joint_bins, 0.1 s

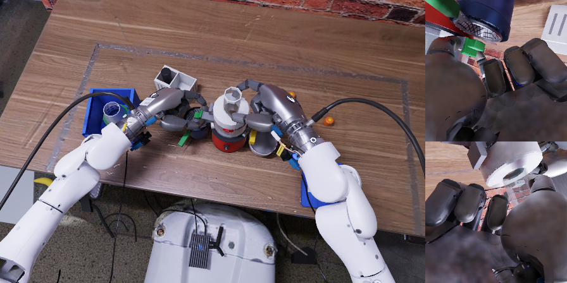R joints -59 -31 -19 -124 -22 -17 20, 519 4 203, 9 76 -64, -99 12 0, 35, tips -52 -142 231, -51 -186 233, -20 -138 138, 3 -141 131, 16 -149 122. L joints 57 33 18 -89 20 -22 -5, 523 80 106, 2 -77 -64, 100 2 0, 19, tips -68 157 210, -67 185 212, -36 150 119, -14 155 117, 2 161 108. Camera 187 0 810, 36 6 -93, 17 -99 0

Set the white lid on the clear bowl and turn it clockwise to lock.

128 128 128 128 128 128 128 0 128 128 128 128 128 128 128 128 128 128 128 128 128 128 128 128 128 128 128 128 128 128 0 128 128 128 128 128 128 128 128 128 128 128 128 128 128 128
